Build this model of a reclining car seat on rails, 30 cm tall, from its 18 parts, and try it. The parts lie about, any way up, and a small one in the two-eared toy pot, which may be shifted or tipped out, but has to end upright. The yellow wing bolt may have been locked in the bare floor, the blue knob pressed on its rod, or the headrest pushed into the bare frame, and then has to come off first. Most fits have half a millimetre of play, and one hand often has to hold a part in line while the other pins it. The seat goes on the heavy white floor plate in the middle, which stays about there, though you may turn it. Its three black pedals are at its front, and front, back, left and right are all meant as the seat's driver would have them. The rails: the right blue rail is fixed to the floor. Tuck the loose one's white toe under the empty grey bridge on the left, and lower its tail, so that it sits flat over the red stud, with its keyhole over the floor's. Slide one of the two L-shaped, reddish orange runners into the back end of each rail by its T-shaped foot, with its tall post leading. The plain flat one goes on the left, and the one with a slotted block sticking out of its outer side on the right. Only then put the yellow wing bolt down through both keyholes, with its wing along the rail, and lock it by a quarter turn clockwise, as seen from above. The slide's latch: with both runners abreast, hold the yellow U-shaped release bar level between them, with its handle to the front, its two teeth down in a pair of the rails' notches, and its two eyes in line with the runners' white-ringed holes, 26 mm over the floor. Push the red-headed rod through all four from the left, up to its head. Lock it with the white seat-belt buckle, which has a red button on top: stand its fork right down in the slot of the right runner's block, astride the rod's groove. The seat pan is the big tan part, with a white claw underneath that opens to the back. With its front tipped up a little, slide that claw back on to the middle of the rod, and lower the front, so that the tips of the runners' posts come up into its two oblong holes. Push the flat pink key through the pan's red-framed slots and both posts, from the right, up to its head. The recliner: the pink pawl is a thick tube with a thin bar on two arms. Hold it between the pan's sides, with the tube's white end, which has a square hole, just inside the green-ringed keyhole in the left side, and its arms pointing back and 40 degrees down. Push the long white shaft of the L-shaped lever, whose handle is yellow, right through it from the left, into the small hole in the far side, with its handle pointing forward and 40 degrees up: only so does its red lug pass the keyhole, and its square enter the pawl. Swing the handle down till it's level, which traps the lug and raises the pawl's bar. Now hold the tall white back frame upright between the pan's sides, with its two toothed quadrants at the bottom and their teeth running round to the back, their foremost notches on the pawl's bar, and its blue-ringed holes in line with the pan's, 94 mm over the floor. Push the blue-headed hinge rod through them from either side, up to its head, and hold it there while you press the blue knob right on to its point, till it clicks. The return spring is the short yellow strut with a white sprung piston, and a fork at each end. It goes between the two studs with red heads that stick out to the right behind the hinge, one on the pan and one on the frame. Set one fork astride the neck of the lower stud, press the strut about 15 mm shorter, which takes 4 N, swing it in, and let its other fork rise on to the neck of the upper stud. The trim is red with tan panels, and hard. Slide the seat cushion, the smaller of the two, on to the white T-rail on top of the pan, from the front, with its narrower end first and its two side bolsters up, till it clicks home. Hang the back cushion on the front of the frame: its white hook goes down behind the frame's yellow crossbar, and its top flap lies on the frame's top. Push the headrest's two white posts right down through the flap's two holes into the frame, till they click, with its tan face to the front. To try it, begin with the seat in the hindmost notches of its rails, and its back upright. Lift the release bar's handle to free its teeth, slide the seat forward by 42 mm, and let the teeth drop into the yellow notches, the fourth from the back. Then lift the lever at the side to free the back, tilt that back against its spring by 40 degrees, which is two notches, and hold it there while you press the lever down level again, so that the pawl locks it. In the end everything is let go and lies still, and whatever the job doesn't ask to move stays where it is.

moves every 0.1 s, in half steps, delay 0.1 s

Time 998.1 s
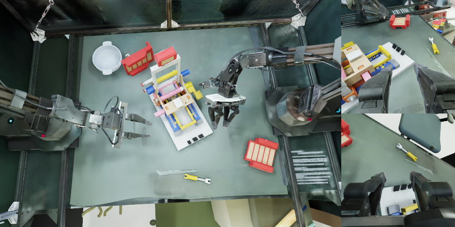C575 R539685285486562423417450474039 L480685285594529485482509402034

R545504461513462513500 L536498438533528510500
R546502463511462513500 L534498436533528510500
R546504469511462515500 L530498436534528508500
R546504471511462515500 L528500434533528510500
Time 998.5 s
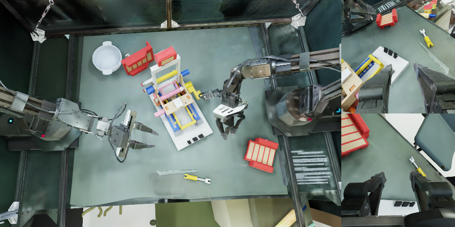C575 R548687279500568426431446451039 L485685277590539479466529410034

R546504473511462515500 L528498436529528512500
R548504473509462515500 L530498438527526514500
R548504477509462515500 L541498446525520522500
R547506481509462513500 L553498453520514529500
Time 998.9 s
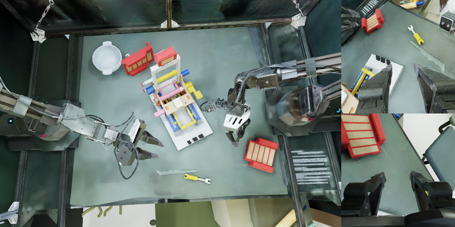C575 R556688274511573432451445432039 L489685268582552475451541423034

R545506483509460513500 L553496461514508535500
R543506485507462512500 L550490467514504535500
R529504490505476510500 L535490478511504523500
R526502494503480508500 L525492484515510511500
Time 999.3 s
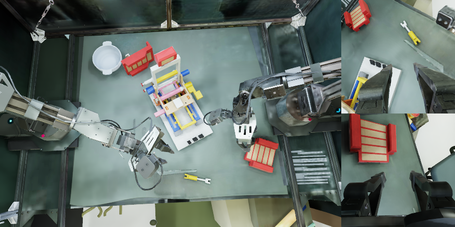C575 R563689272521577440472446421039 L497686265569569478441536428034

R524502496503478508500 L521490483516514505500
R524502496503478508500 L521488483514514503500
R516502495502486506500 L515488483510512501500
R514500497502488506500 L513490483508510500500
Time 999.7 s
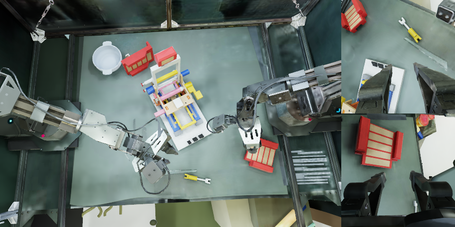C575 R567690271525580445485447417039 L499686265565573480435540436034

R516502497502486506500 L513490483510512499500
R518502497502484506500 L515488483512514497500
R518502495502484506500 L513490483512516497500
R518502497502486506500 L513492483510516497500
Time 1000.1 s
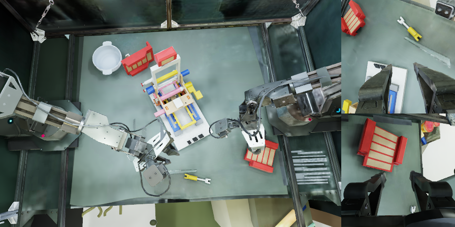C575 R570690271527581449495448415039 L500686264563575481430544444034

R512500499502492502500 L513490485506510496500
R504498498 L511488485
L509488485
L509488485
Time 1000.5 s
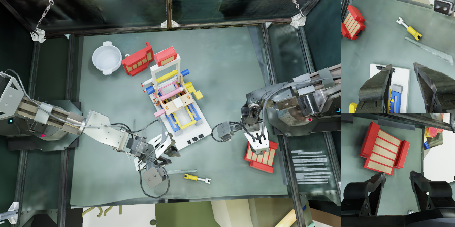C575 R571690271529582451499449414039 L500686264563575480429546448034

L509488487
L509488485
L507490484
L509488485
L507490484
L507488484
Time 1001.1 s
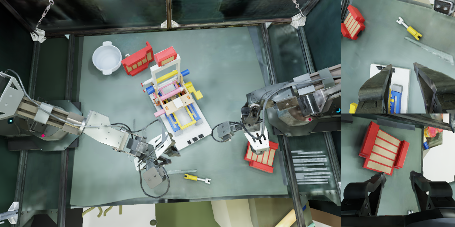C575 R571690270529582451499449414039 L500686264563575481429546448034

L509488487
L509488485
L507488484
R514502501502486506500 L513490485510512499500
R526504500503470510500 L517492483520524497500
R536506498505458512500 L521490479526532496500
R538508498507454512500 L521490479526534496500
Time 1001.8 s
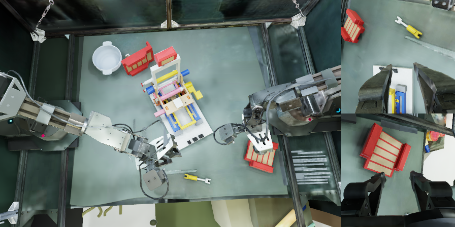C575 R574690270530584455513450414039 L502686264561577482424552462034

R538508502507454512500 L519490479526534496500
R536506506507456512500 L519488477526534496500
R536506506505456512500 L519490479526534496500
R534506508505456512500 L519492479526534498500
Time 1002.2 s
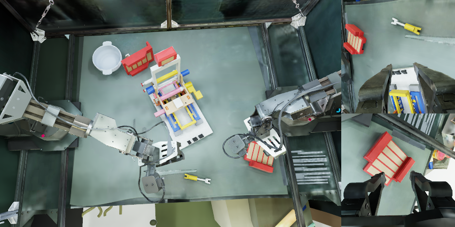C575 R580691271534588467538455419039 L504686263559579483419557489034

R532506508507454512500 L519490479526534496500
R527506510507454512500 L519490479526534498500
R527504510505454510500 L519490477526534496500
R525504512505456510500 L517492477524534498500
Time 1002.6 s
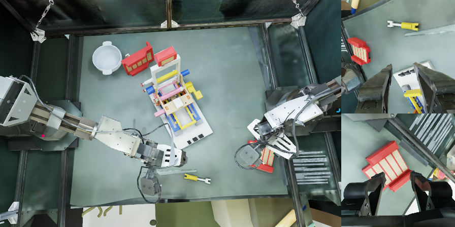C575 R585692272534592479562461432039 L506686262555582485420557516034

R523504513505456510500 L517490477524536498500
R523504513505456510500 L517490479524536498500
R521504515507454510500 L517492479524534498500
R519502513507454510500 L515492479524534498500
